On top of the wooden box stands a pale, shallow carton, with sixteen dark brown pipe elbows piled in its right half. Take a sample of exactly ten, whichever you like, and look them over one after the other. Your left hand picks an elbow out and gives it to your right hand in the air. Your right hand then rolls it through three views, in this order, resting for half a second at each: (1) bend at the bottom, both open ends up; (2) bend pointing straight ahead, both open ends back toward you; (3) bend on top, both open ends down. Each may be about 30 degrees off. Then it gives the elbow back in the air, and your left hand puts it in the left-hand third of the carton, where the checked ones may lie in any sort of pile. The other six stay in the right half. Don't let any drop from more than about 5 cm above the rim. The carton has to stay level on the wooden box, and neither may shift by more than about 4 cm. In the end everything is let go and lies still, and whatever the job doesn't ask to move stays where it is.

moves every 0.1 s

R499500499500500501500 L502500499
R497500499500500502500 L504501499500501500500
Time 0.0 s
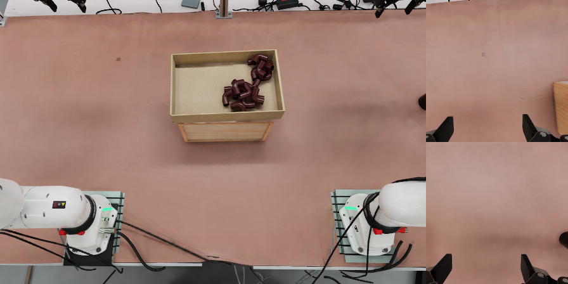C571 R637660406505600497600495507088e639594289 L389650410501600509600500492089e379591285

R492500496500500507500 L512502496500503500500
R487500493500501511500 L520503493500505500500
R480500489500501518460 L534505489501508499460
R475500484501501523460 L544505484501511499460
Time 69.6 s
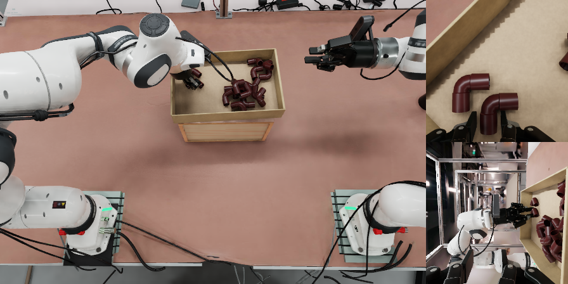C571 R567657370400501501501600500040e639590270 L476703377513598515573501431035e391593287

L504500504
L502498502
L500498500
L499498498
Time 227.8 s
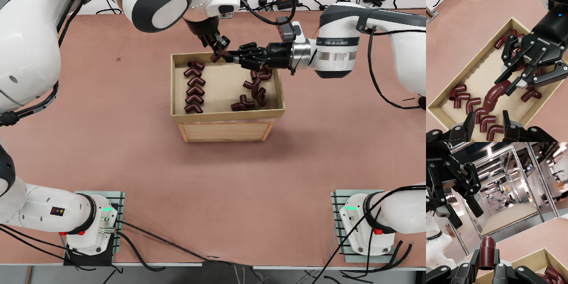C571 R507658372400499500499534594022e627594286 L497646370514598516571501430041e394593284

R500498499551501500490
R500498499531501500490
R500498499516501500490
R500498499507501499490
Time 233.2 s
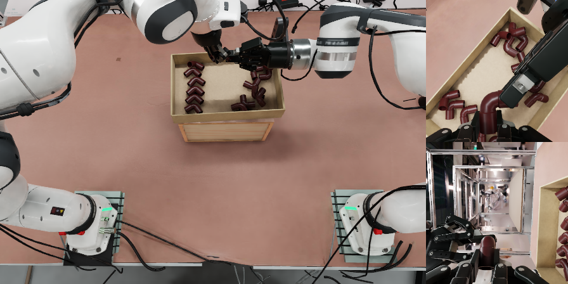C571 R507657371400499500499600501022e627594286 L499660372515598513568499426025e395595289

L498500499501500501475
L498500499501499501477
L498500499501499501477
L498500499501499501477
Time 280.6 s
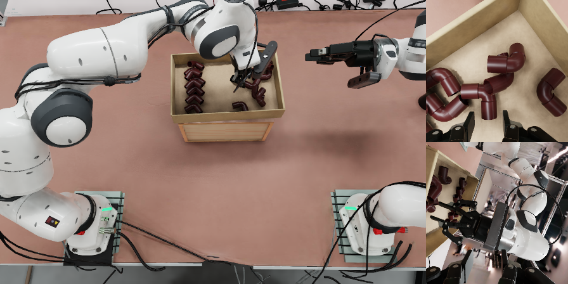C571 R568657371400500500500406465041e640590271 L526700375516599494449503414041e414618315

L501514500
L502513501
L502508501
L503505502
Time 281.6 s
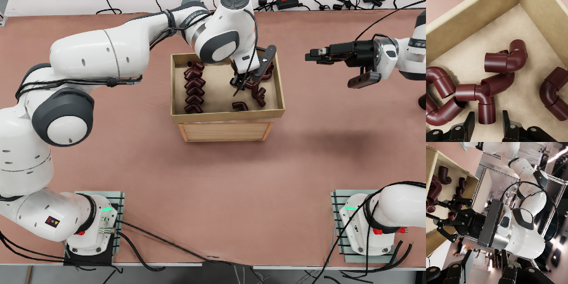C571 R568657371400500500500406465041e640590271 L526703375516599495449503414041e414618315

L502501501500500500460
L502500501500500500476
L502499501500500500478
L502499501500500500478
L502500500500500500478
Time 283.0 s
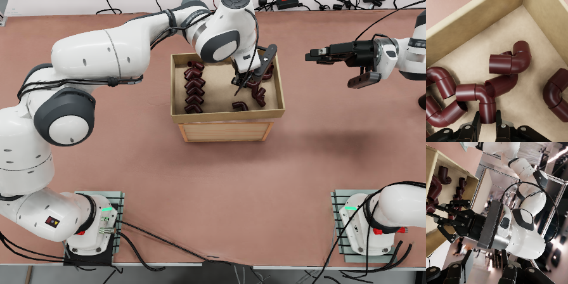C571 R567657371400500500500406465041e640590271 L526702376516599495450504414023e414617315

R485501500 L457443497505505501490
R461500500 L441422493511510502490
R440499501 L430409487515514504490
R420498501 L427410481518515506490
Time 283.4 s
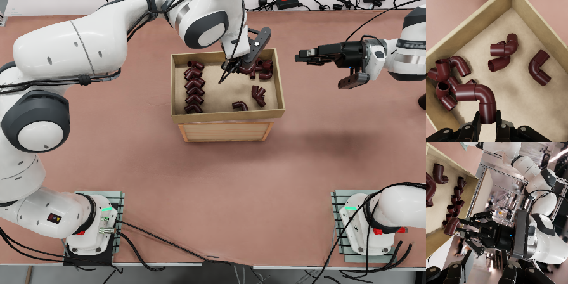C571 R557658370400501500499406465041e638590271 L517680379517598505443514419023e406608308

R410498501 L427417477519516507490
R410498503 L438439477517514507490
R414499507 L448459480514512507490
R435501511 L462483484508508505490
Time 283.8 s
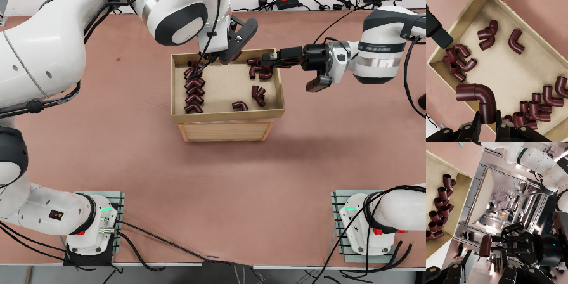C571 R530657367400502499498406465041e634590272 L504658376513597522432525431023e397596291

R453503515 L474498488503505503490
R475504517500501503500 L482506492500503501490
R488503517500501503500 L487508495
R494502515501501503500 L488506496
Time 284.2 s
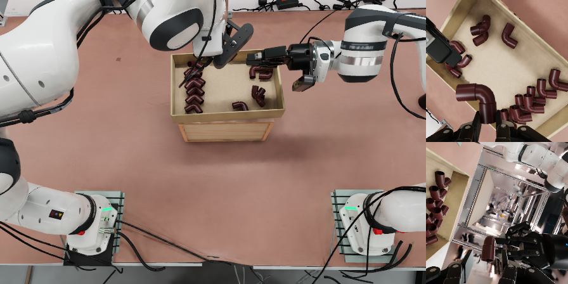C571 R522657368400502499498406466041e632591276 L501658374511597524430525433023e396594287

R496501513501501503500 L489504495
R497501511501502503500 L489502495
R497501511501502503500 L490501494
R497502509 L493500494
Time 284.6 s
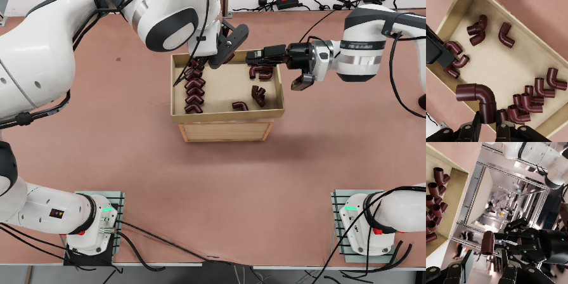C571 R522657370400501500499406466041e632591278 L498658374513597522429525434023e395594285

R497502507 L497500496
R498501504
hold
L502501502
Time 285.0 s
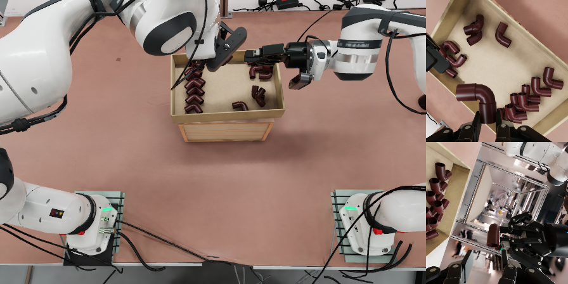C571 R521658372400500501500406465041e631592280 L497658373512597523429525434023e394593283

R501498498 L503501502
R501498497 L503501502
R501498497 L503501502
R501498497 L503501502
R501499498 L503501501
R501499498 L504501501
R502499498 L504501501
R502499498 L504501501
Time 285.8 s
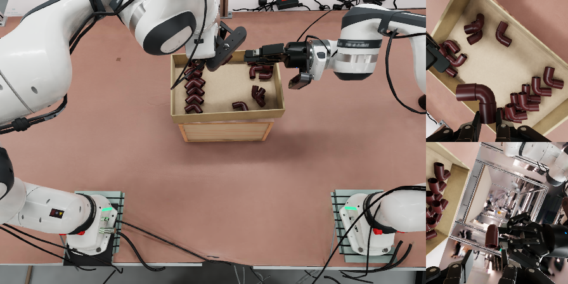C571 R521658372400499500500406465041e631592280 L497658373512597523429525434023e394593283

R502499498 L504500501
R502499498 L503499501
R502499498 L503498500
R502499498 L502498500
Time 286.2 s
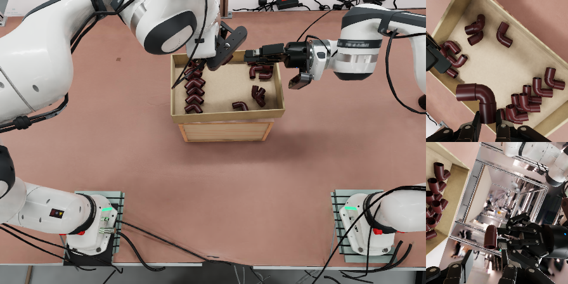C571 R521658372400499500500406465041e631592280 L498659373513597523429525434023e394593284

R502500498
R502500498
hold
hold
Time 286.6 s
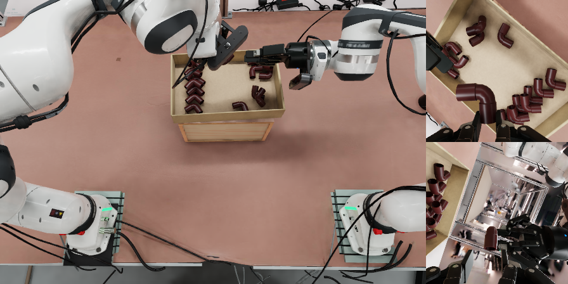C571 R521657371400500500500406465041e631592280 L498658373513597523429525434023e395593284

hold
hold
hold
hold
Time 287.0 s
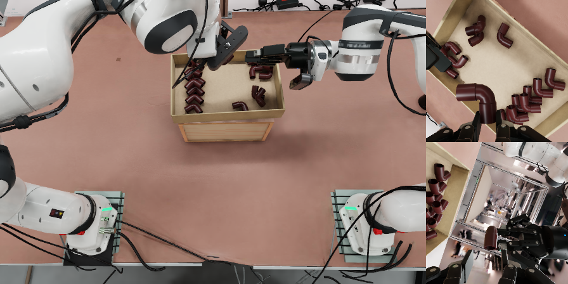C571 R521658371400500501500406465041e631592279 L498658373513597523429525434023e395593284

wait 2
R495500500499499500500
R491500500498498500500
R483500499497497501500
R476500500496496501500
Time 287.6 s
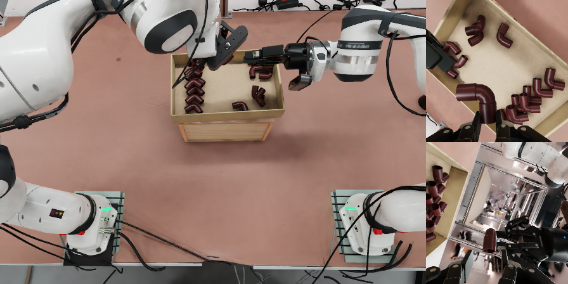C571 R520657370400500499501406466041e631592279 L498658373512597522429525434023e395593284

R474500502495496501500
R474501505495497501500
R480504508496498501500
R485505510497499500500
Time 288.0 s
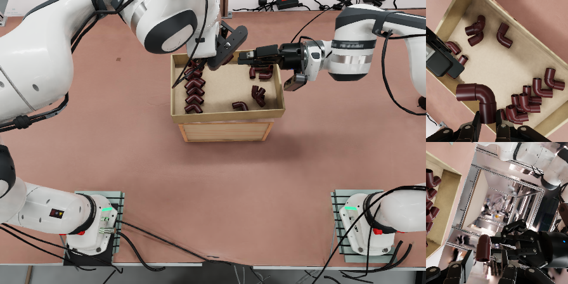C571 R516656368400498497503405468041e630592280 L498658373512597522429525434023e395593284

R488506510
R490505509
R490505508
R490505508
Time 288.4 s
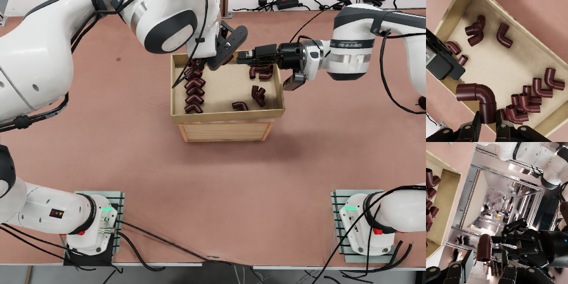C571 R515656369400498496503405469041e630592282 L498658373512597522429525434023e395593284

R488505507
R488504506
R484503504
R481501502
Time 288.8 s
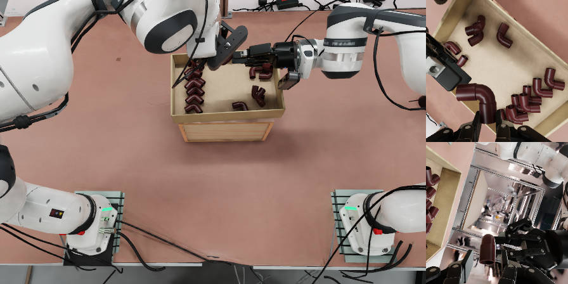C571 R511657370400498496503405470041e629593285 L498658373512597522429525434023e395593284

R482500501
R484500500
R491500501
R496500502
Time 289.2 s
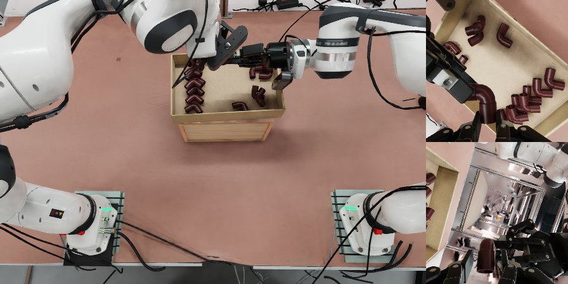C571 R506657370400498495503405470041e627594286 L498658373512597522429525434023e395593284

R499500502
hold
R501500501500500500460
R501500501500500500460
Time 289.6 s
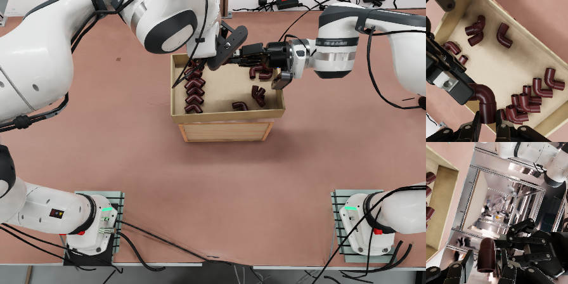C571 R506657370400498496503405470032e627594287 L498658373512597522429525434023e395593284

R500500501500500500460
R500500501500500500477
R501500500500500500478
R501500500500500500478
R501500500500500500478
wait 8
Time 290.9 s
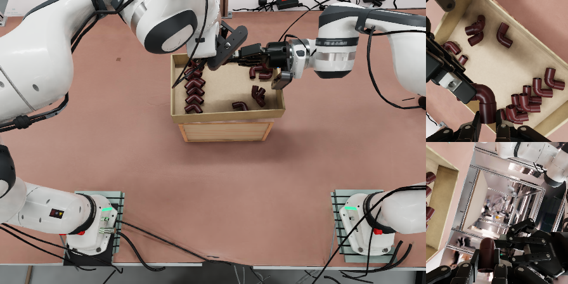C571 R506657370400498496503405470022e627594287 L498658373512597523429525434023e395593284

L500500500500500500518
L500500500500500500518
L500500500500500500518
L500500500500500500512
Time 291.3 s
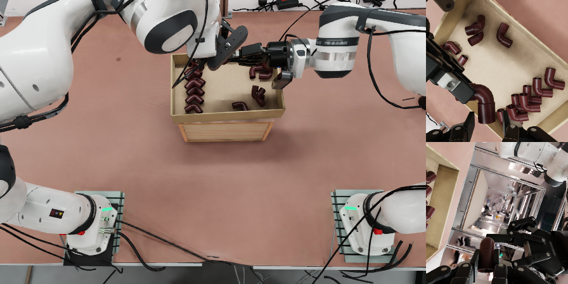C571 R507657371400498496503405470022e627594287 L498658373512597523429525434041e395593284

hold
R499500498
R499500498
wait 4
L500499500
L500498499
L498486496
L497474493
R500500499509500500490 L495463491
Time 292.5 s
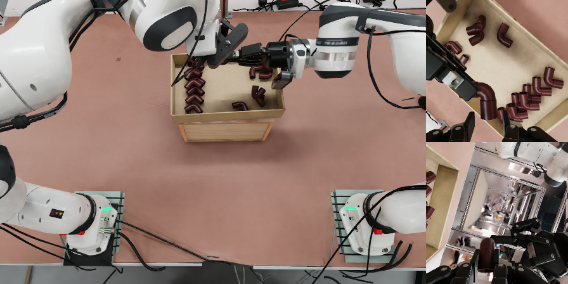C571 R506657370400498496503405470022e627594287 L498655373512597523429524434041e395593283

R500500499518501501490 L494457488
R500500499536501501490 L495467488498492498500
R500500500548502502490 L498479489497485495500
R500501500556503502490 L501492490493469491500
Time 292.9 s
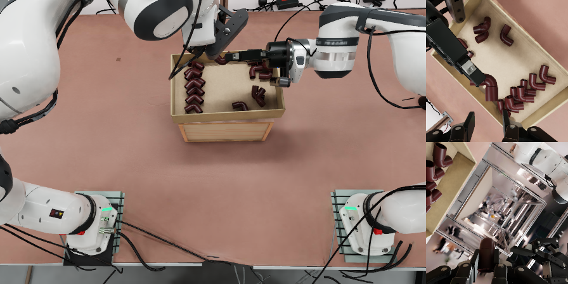C571 R506657370400499496503421439022e627594287 L496645372511596525435526428041e394593282

R500501500559503502490 L502500491491457488500
R500501500560504501490 L503503491489448486500
R500501500561504501490 L505503491488445484500
R499500499552504501490 L506503491487443484500
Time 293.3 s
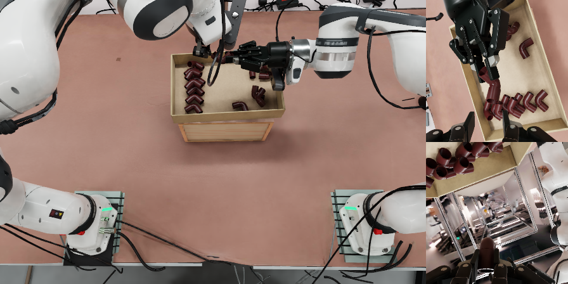C571 R506658371400499497503471404022e627594287 L495645371510597523482525405041e394593281

R499500499543503500490 L506502492487442484500
R500500498527503500490 L506502492487442484500
R500499498515502500490 L508502493486442484500
R500499498507502500490 L508503493487448486500
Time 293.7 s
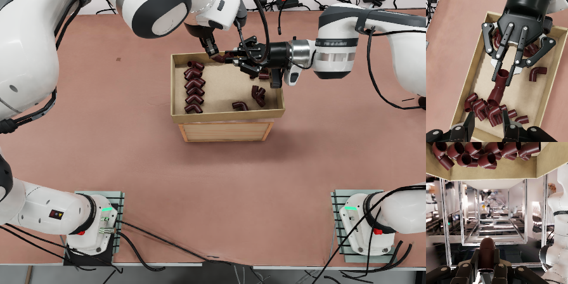C571 R506658371400500498502497400022e627594287 L495646370511597521542514410041e394593282

R500499498504502500490 L508503494488455488500
R500499498503502500490 L509503495491470491500
R500499498503502500490 L509502495493481493500
R501499498 L509502495494490495500
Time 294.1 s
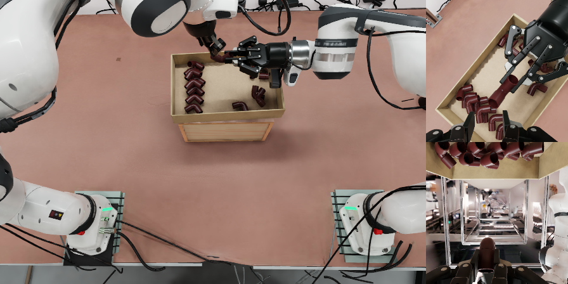C571 R506658371400499499501499400022e627594287 L495646370511597520567507426041e394593282

R501499498 L509502495494494495500
R502498498 L509502495495497496500
R503497499 L509502496495497496500
R503498499 L508502497496498497500
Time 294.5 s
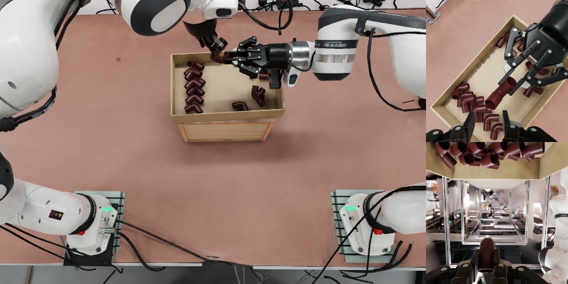C571 R506658370400500500500501400022e627594286 L496646369513598517570503429041e394593282

R502499500 L506502498497499498500
R501500501511500500490 L504501499
R500500501522500500490
R500501501542500500490
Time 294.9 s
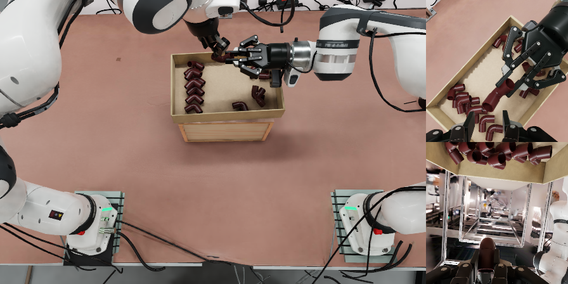C571 R506657370400500500500510400022e627593285 L497646369514598515571501429041e395593284

R499501501557500501490
R499501501566500501490
R499501501570500501490
R499500501572500501490
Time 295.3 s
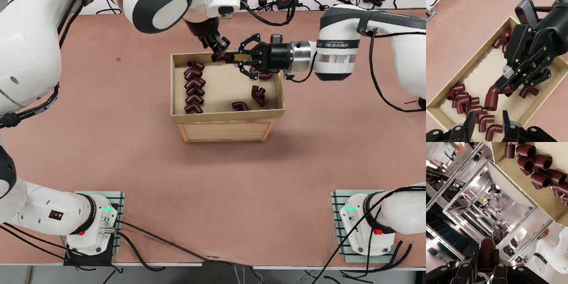C571 R507658370400500501499575433022e627593285 L498646369514598515571500429041e395593284

R499500500573499501490
R498500500562499501490
R498500500551499500490
R498499500531499500490
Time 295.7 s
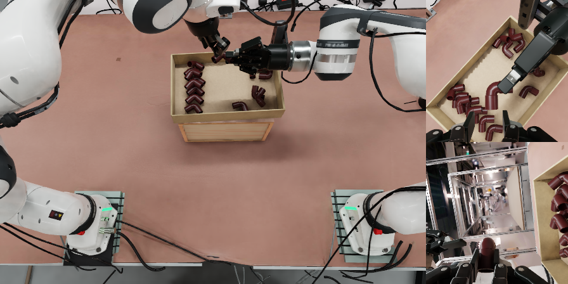C571 R507658370400500501500600490022e627593285 L498646369514598515571500429041e395593284

R498499500516499500490
R499499501507499500490
R499500501503499500490
hold
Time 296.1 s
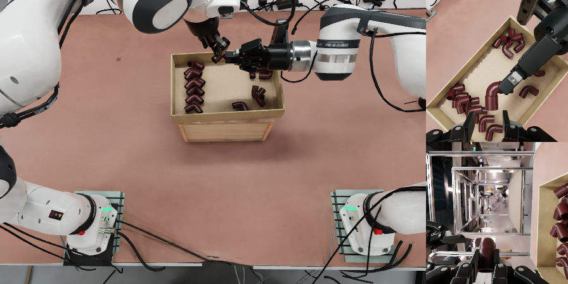C571 R507657370400500502500600500022e627593285 L498646369514598515571500429041e395593284

hold
hold
hold
hold
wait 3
